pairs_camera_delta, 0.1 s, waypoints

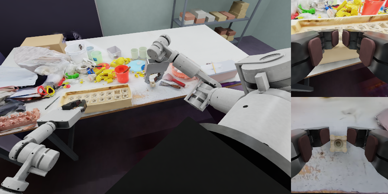R 52 -128 1127, -10 37 92, 97 -16 17, 35. L -410 32 894, 4 -34 94, 100 1 -3, 22. Base. Head -42 48. Camera 785, -1 -67 -74

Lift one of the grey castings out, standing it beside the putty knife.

R: position x=+0 y=+3 z=+2 rotation rx=-0.2 ry=+0.1 rz=-0.1 grip=-1 | L: position x=+0 y=+0 z=+0 rotation rx=-0.8 ry=-0.2 rz=+0.1 grip=+1 | base forward=+0 left=+0 turn_left=+0.0 | head pan=+0.2 tilt=+0.0
